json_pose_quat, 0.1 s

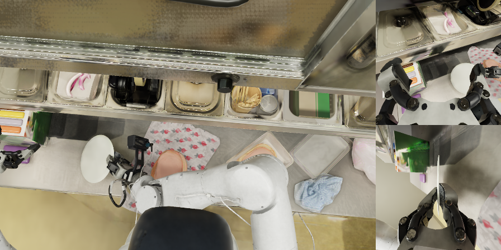R 331 245 101, 52 72 -46, 4 -56 -83, 3. L 353 448 286, 88 -38 -29, -38 -92 4, 120. Camera 184 -18 1118, 26 2 -96, 8 -100 0
{"right": {"position": [0.331, 0.245, 0.101], "rotation": [0.457, -0.847, 0.111, -0.247], "gripper": 0.003}, "left": {"position": [0.353, 0.448, 0.286], "rotation": [0.132, 0.791, -0.144, 0.579], "gripper": 0.120}}

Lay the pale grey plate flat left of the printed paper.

{"right": {"position": [0.328, 0.253, 0.092], "rotation": [0.467, -0.842, 0.120, -0.243], "gripper": 0.000}}
